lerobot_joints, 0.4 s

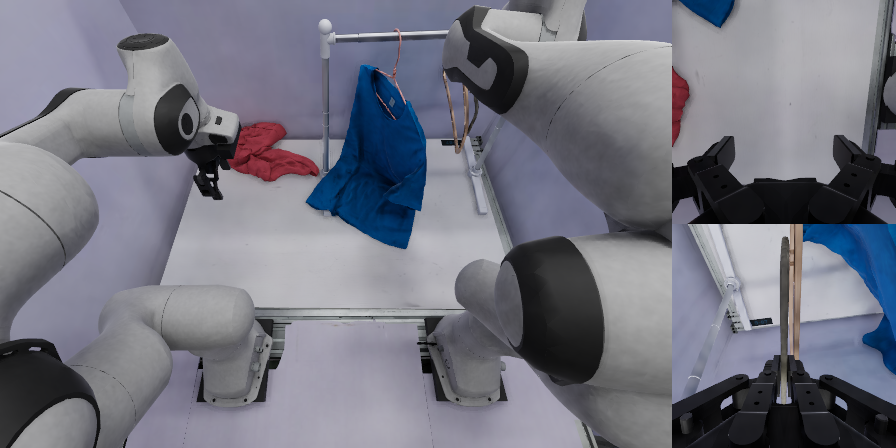R joints -35 -31 32 -136 18 136 132, 517 -311 432, 46 -9 -88, 18 98 -1, 6. L joints 0 -42 0 -154 1 113 46, 328 309 317, 0 2 -100, -100 1 0, 85. Camera -107 23 865, 50 1 -87, 0 -100 -2
{"right_j1.pos": -34.7, "right_j2.pos": -31.4, "right_j3.pos": 31.6, "right_j4.pos": -136.2, "right_j5.pos": 17.8, "right_j6.pos": 136.0, "right_j7.pos": 132.1, "right_grip.pos": 7, "left_j1.pos": 0.4, "left_j2.pos": -41.6, "left_j3.pos": -0.5, "left_j4.pos": -154.2, "left_j5.pos": 0.8, "left_j6.pos": 112.9, "left_j7.pos": 45.5, "left_grip.pos": 100}

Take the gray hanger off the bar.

{"right_j1.pos": -35.0, "right_j2.pos": -31.5, "right_j3.pos": 30.9, "right_j4.pos": -133.8, "right_j5.pos": 17.4, "right_j6.pos": 133.4, "right_j7.pos": 131.9, "right_grip.pos": 0, "left_j1.pos": 0.4, "left_j2.pos": -41.6, "left_j3.pos": -0.5, "left_j4.pos": -154.2, "left_j5.pos": 0.8, "left_j6.pos": 112.9, "left_j7.pos": 45.5, "left_grip.pos": 100}
